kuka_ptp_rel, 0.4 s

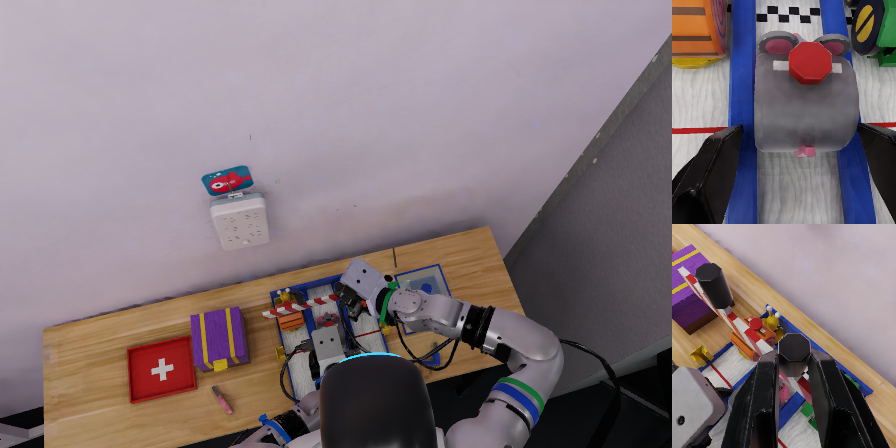R joints -65 -54 70 -12 75 25 -7, 314 18 196, 44 69 -57, 84 -54 0, 16. L joints -17 11 -55 8 -57 2 57, 255 38 37, 71 4 -71, 17 -98 11, 67. Camera -32 31 1159, 44 -1 -90, -5 -100 -1

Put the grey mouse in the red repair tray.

R: GRIP(0.0)
L: PTP_REL {A1 0.11, A2 0.34, A3 0.17, A4 0.19, A5 -0.41, A6 -0.43, A7 -1.01}
L: GRIP(13.0)
